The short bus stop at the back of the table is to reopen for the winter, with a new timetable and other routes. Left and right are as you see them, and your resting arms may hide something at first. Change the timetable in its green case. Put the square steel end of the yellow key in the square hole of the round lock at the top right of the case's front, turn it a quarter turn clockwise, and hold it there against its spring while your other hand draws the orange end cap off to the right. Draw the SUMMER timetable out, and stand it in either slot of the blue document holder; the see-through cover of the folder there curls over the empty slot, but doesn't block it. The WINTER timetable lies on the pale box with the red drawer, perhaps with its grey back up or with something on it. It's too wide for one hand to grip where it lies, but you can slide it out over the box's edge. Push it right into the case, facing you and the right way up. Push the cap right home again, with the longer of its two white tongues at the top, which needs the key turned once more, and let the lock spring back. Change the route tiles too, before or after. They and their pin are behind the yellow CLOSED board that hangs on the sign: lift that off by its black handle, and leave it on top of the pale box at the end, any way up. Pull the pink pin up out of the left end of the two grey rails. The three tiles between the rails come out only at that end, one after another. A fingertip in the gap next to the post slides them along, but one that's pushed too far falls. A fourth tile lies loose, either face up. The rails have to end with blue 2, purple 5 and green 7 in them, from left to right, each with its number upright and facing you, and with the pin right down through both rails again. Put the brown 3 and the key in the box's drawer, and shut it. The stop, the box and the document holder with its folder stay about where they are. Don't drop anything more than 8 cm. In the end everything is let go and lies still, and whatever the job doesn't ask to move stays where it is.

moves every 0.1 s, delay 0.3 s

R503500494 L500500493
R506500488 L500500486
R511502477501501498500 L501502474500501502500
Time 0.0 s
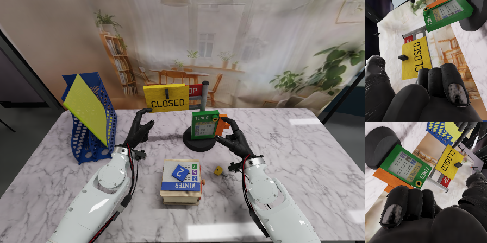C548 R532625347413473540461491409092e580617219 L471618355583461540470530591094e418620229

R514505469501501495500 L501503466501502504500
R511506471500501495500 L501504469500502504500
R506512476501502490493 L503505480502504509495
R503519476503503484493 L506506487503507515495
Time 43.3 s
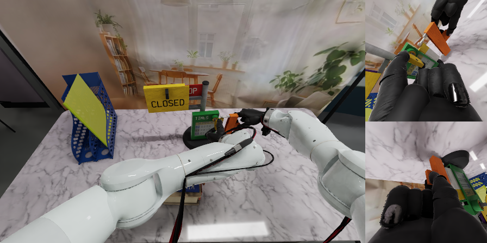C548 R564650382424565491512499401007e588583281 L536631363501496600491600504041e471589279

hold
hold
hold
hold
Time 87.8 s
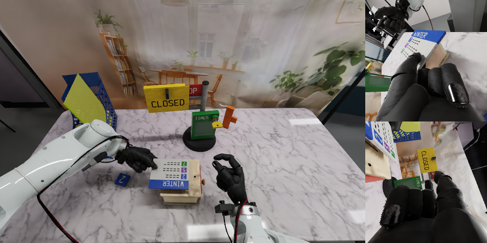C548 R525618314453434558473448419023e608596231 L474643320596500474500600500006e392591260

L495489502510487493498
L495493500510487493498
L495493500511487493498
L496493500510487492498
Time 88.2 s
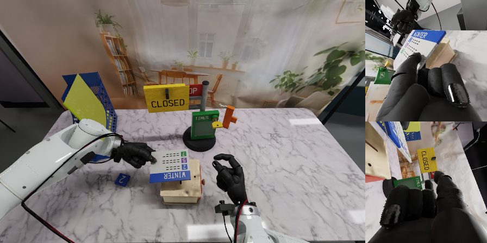C548 R525618314453434558473448419023e608596231 L474634322599496485506599511006e388590252

L496493500510487492498
L496493500510487493498
L496493500510487493498
L498493500510487492498
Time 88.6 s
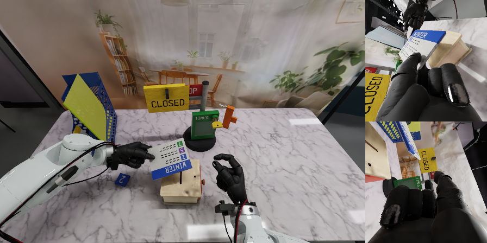C548 R525618314453434558473448419023e608596231 L473630324599487501512596527006e384591242

L499493500509487491498
L505491500509487491498
L510490500509487490498
L519487500508488488498
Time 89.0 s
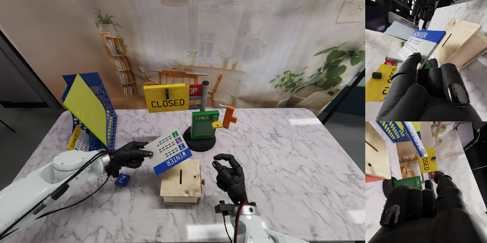C548 R525618314453434558473448419023e608596231 L471625326595473518516587547006e382591231

L523486500508489487498
L530484500508490487498
L534484500506491486498
L525488499504495490498
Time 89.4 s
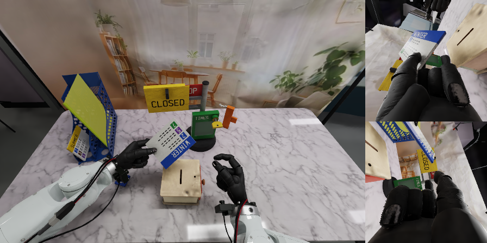C548 R525618314453434558473448419023e608596231 L475619327585457530518577561006e386597226

R499499501 L525489499504495491498
R498498502 L527488501505493490498
R498497503 L530488499504495489498
R497496504 L525490501503496491498
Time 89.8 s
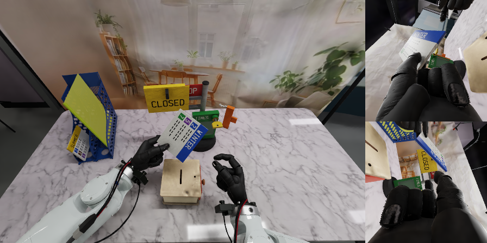C548 R525618314453434558473448419023e608596231 L486613328574442534522568570006e396607224

R497495504 L519492501502496493498
R497495504 L516493500502497494498
R498496503 L513495500502497496498
R498496503 L511496501502498497498
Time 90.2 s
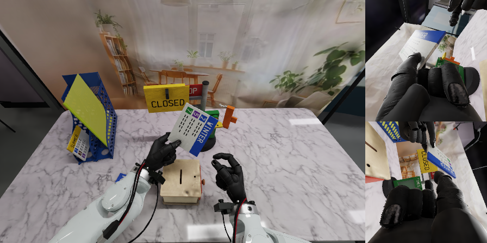C548 R524618315453434559473447419023e608596231 L496608328564431535524561576006e407614224

R498496503 L509496500501498497498
R498496503 L508497500501498497498
R498496502 L508498500501499497498
R498496502 L508498500501499497498
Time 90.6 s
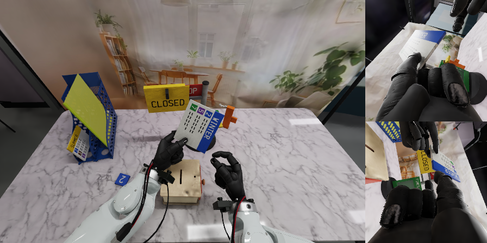C548 R524617316453434559473447419023e607597232 L500606329558427535525557578006e413617225

R498497503 L507497500
R498497502 L505499499
R499498501
hold
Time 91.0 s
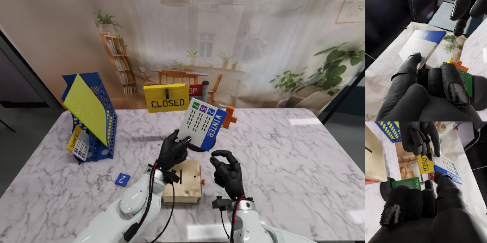C548 R523616317453434559473447419023e607597232 L503605329555424535526555579006e416619225

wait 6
R497496504
R495492507499499501500
R491486511
R489483514
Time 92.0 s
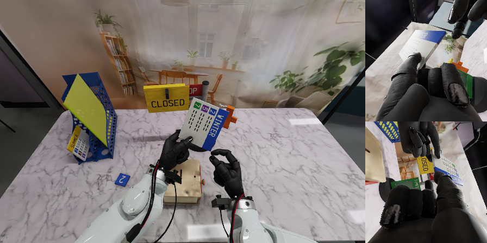C548 R523615317453434559473447419023e607597233 L504605329555424535526555580005e417619225

R490484513
R492487511500499501500
R496493505
R499496502
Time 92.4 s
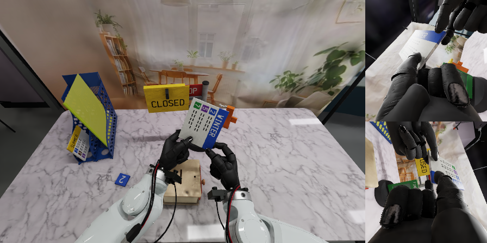C548 R519610322453434559474446420023e606598235 L504605329555424535526555580005e417619225

R500500500500500500475
R500501500500500500475
hold
hold
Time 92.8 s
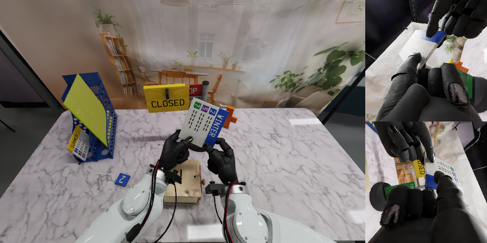C548 R517608324453434559476446419015e605599237 L504605329555424535526555580005e417619225

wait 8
L500500500500499500524
L500500500500499500524
L500500500500500500515
hold
hold
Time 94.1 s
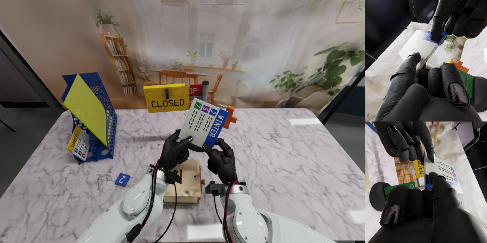C548 R517608324453434558476446419006e605599237 L504605329555424535525555580008e417619225

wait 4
L496505498
L492510496
R506499498 L484519491498502498500
R512500496 L476524488496504495500
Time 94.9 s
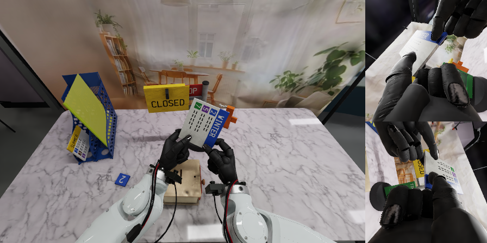C548 R518608324453434559475446419006e605599237 L504605329555424535525555580021e417619225

R510501496 L482519492497502497500
R519501495 L486510494495504497507
R530501492501500499499 L487501494493507493507
R532503492 L486500495494507493505
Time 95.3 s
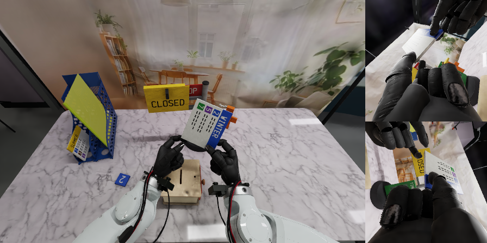C548 R520608323453434559476446420006e606597236 L499610325552422535531555578021e413618222

R529509498501497494499 L487500494494507493506
R530515504501495490499 L487501494493507493505
R532517507501496488499 L487501494494507493500
R530517509502495487499 L487500494493508492506
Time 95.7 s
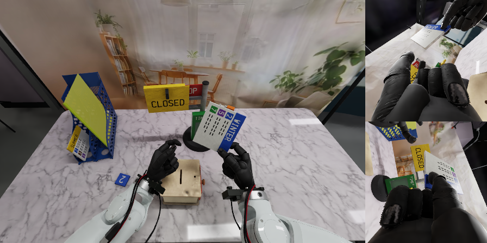C548 R530609320452434558475447419006e613588233 L493612323547420537543558569028e407615220

R529519511503494486499 L485501493492508492506
R526517511502496488499 L487500494494507494500
R527517511502496488499 L487501494494507493506
R528518512503494486499 L486500494493508491506
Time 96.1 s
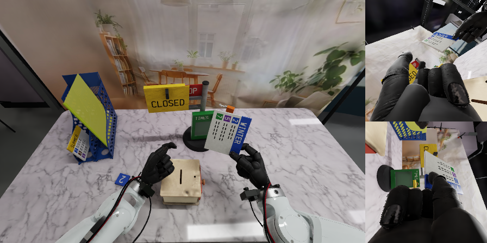C548 R541616323437442552474453416006e618578233 L488612320542419541557558558034e403612219

R527517512502496487499 L487501495493507493500
R527516512502496488499 L487502495493507494505
R528518512502494487499 L486501494493508492505
R527516511502496488499 L487501495494506493500
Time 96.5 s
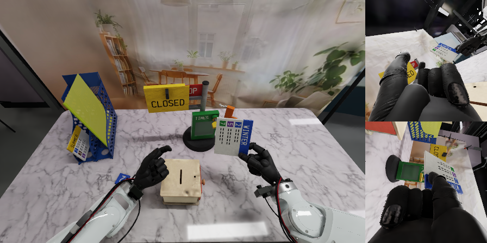C548 R550623326426451546473459413006e619575233 L484611317537418543569556547039e399609217

R527516513503496487499 L488501497492506493500
R527518514503494485499 L488500497490508491500
R524513513502496488499 L490500498493506494500
R523511515503495488499 L492500501492506494505
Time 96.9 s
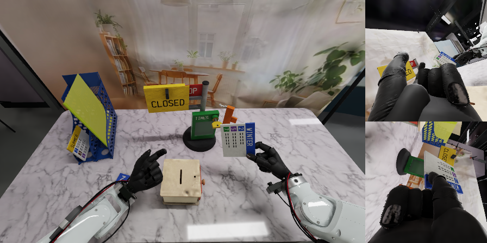C548 R560631330414465538473466410006e620574235 L478612315532419549580551532043e395605217

R523514517503493485499e495511505 L492499504488508491505
R527514523503494482499e494512508 L494498509486508491506
R526512524503494482499 L497496514485507492500
R522509525503493482499 L502495518484506493505
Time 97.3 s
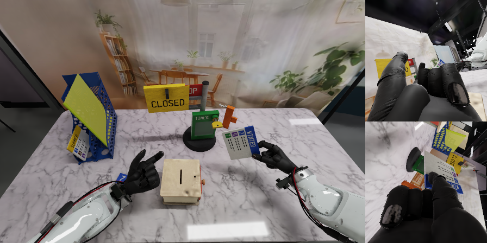C548 R568637335406481529477474406006e619576237 L475611314528422557588544517046e392603217

R519506527504493482499 L506493521484505494500
R515502528504493482499 L510491526484504495500
R512500529504493483499 L513489529484504496500
R508497531504493483499 L515488530484504496500
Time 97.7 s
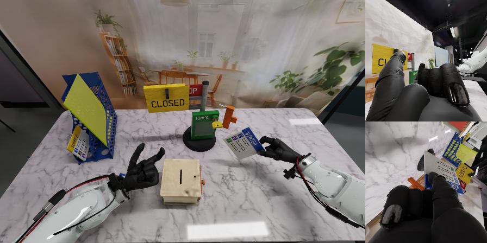C548 R576643342402502519481482404006e617580241 L474611319525433570593536500051e391602219

R505495531503493483499 L515488531484503496500
R502492532503494483499 L518490531484502496500
R500491532503494483499 L521493531483501497500
R499493521502496490499 L515495519490500498500
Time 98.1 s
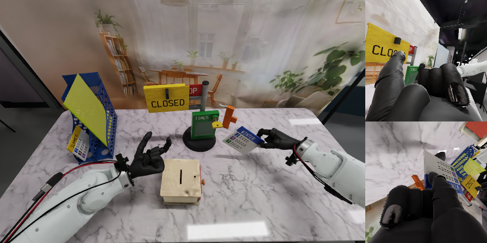C548 R579645354405530506491491401006e613582250 L479609331525454585595526486052e394605226

R499493518502497492499 L518501514494496499500
R500497518502496489499 L526512514492493500500
R498494522502495489499 L532512513491493500500
R498493523502495488499 L532513511493491501500
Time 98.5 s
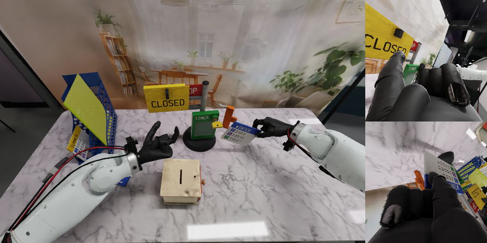C548 R579643363412548501497496400006e609581258 L485608341524470593596519482052e399608234

R499493523502495488499 L531514509495491501500
R498493521502495489499 L530514506495492501500
R500495512501497494499 L518507504497495500500
R498498512501498496499 L511503502499498500500
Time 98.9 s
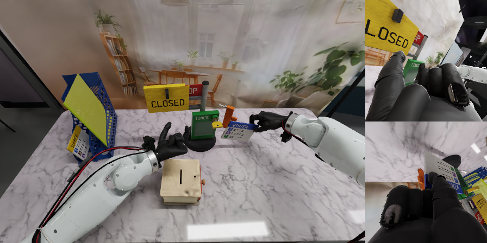C548 R578642371421562496504498400006e606581265 L496614347512481597598520492052e409614237

R497501514501498496499 L506504503499498501500
R494500516501498496499 L507503502499498500500
R496499513501499497499 L507502502499498500500
R498500510501499497499 L505502502
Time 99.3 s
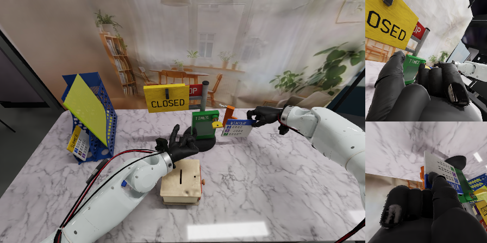C548 R576641377428569493509499400006e602579271 L502617348506485599598521498052e416618239

R498501507500499499499 L503501501
R497502506
R497503505500500502499
R497503505
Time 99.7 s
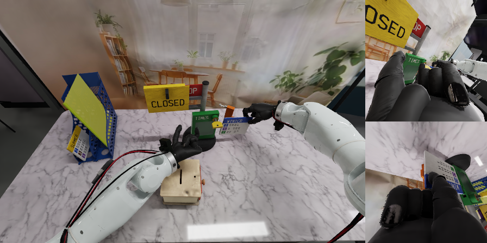C548 R574641381431572492511500401006e597579276 L505618349504486599598521499052e419618239

R498503504
R499500503
hold
hold
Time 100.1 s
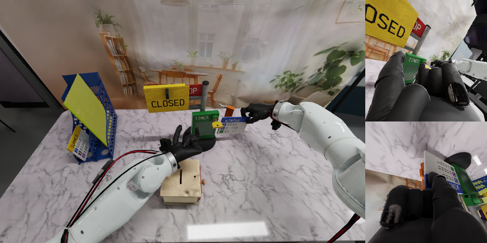C548 R572642383430571491512500401006e593580279 L505619349504486599598521499052e419618239

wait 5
R498500499501501501499
R496500498502501500499
R494501496503500500499
R493501497
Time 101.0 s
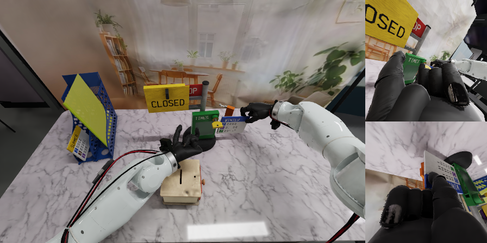C548 R572642384430571492512500401006e593580279 L505618349504486599598521499052e419618239

R494501498
R495500499
R495500499
R495501499
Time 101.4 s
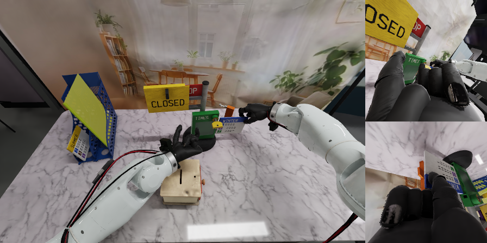C548 R569643383430571494512503401006e595581277 L505618349504486599598521499052e419618239

R495501499
R495502499
R495500499501501498499
R494498499501501497499
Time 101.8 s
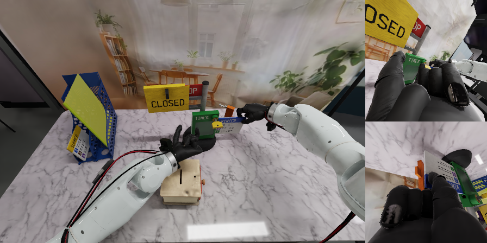C548 R567643382430571494512503401006e596581276 L505618349504486599598521499052e419618239

R495498498
R495498498500500498499
R497499499
R497499499
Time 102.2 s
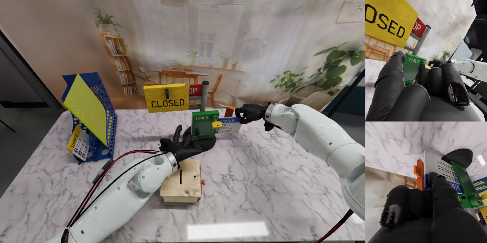C548 R565642382431573495511504401006e597581275 L505618349504486599598521499052e419618239

hold
hold
hold
hold
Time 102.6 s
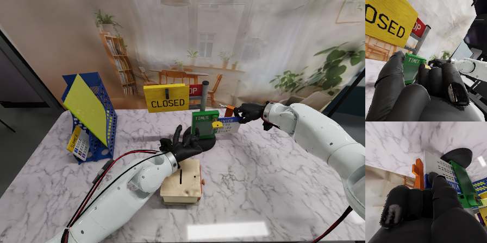C548 R564642382433574495511504401006e598581274 L505618349504486599598521499052e419618239

R497499499500500499499
R493498499
R487497498501500498499
R485498498
R479498497
R477500497
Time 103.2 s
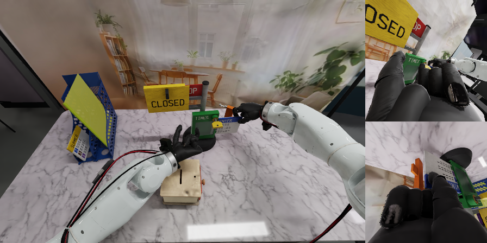C548 R562641382434575496510504401006e598581273 L505618349504486599598521499052e419618239

R483500497
R485500498
R486500498
R485500498
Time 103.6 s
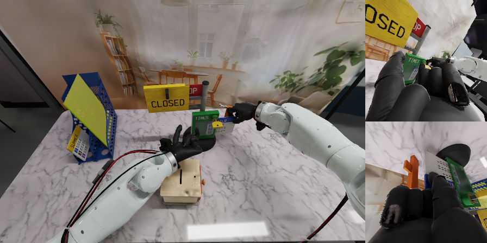C548 R555641381435576497510504401006e599581273 L505618349504486599598521499052e419618239

R487500498
R490500499
R491501499
R491501499
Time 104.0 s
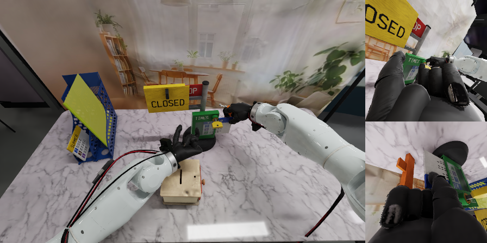C548 R551641380435576497510504401006e599582272 L505618349504486599598521499052e419618239

R490500499
R491500499
R494500499
R497500499
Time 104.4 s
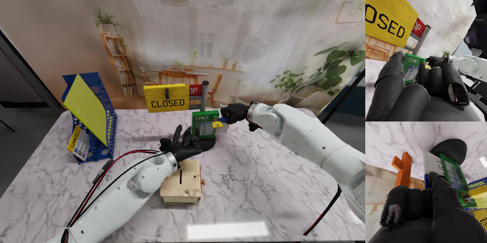C548 R548641380435576497510504401006e598582273 L505618349504486599598521499052e419618239

hold
hold
hold
R499500500500500502506
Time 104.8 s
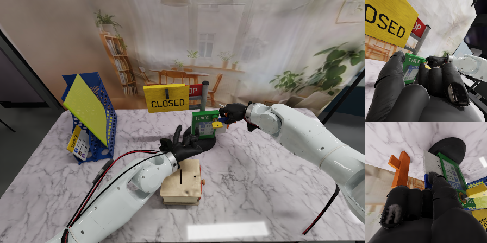C548 R546641380435576496510504401006e598582273 L505618349504486599598521499052e419618240

R499500500499500505500
R499500500499500509500
R499500500499501512500
R499500500499501514500
R499500500499500514500
R499500501499500514500
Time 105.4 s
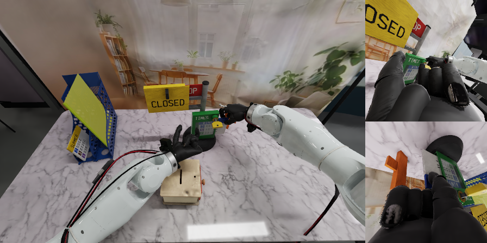C548 R546641379428570496510504401006e597583273 L505618349504486599598521499052e419618240

R499499501499500513500
R499499501499500510500
R499500500499501508500
R496500500500501504500
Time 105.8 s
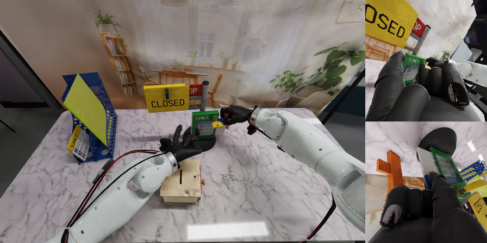C548 R545641379416555494509504401006e595586273 L505618349504486599598521499052e419618240

R493500500
R494500499
R494500499
R494500499
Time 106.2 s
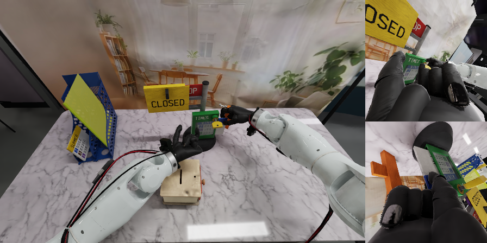C548 R544640379412547495508504400006e593588273 L505618349504486599598521499052e419618240

R495500500
R496500499500500499500
R496500500
R497500499
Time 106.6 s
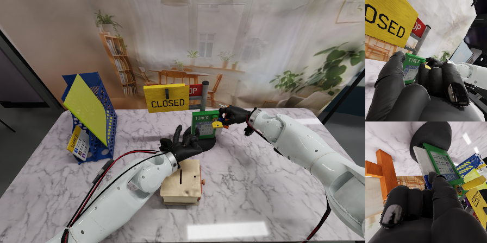C548 R542640379412547494508504400006e593588273 L505618349504486599598521499052e419618240

hold
hold
hold
R501501500500500500523
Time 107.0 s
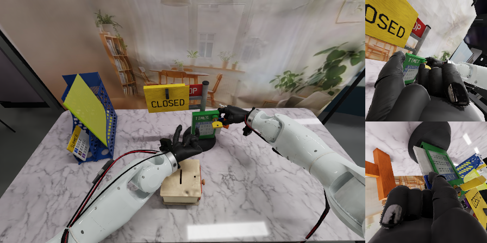C548 R540640379412548495508504400006e593588273 L505618349504486599598521499052e419618240

R501500500500500500523
R501500500500500500512
hold
hold
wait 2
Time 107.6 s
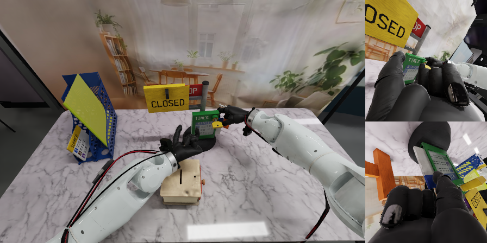C548 R540640379412548494508504400020e593588273 L505618349504486599598521499052e420619240

L506502500500499499500
L512504500500498498500
R504498500 L525508499500496496500
R509495501 L533511500499495495500
R509495501 L533511498499497495500
R515492502500502499500 L532510499499496495500
R522491502499503499500 L534512500499495495500
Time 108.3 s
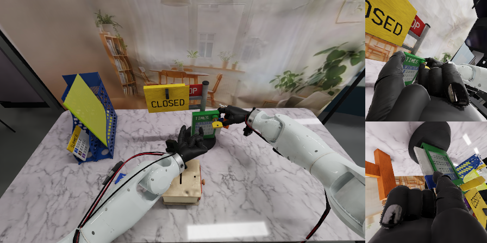C548 R541640379412548494509504400020e594588273 L510620350498485599598517504052e426620240

R526489504499504499500 L539512498499495494500
R516492503500503499500 L525508499499497496500
R515499503498508498500 L525508502500497496500
R517505503496512497500 L529510507500496495500
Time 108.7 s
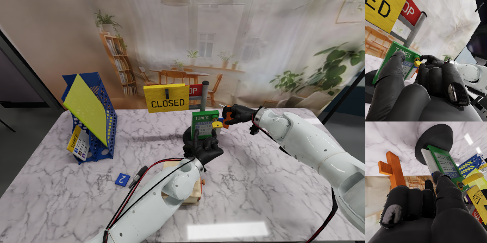C548 R547639379413549496506502400020e596586272 L521624350492486599599511510052e438622240

R514506500496510497500 L529509505499497496500
R514507502496511497500 L514503509
R519509504496515496500 L503500514
R523512507496517495500 L498499511
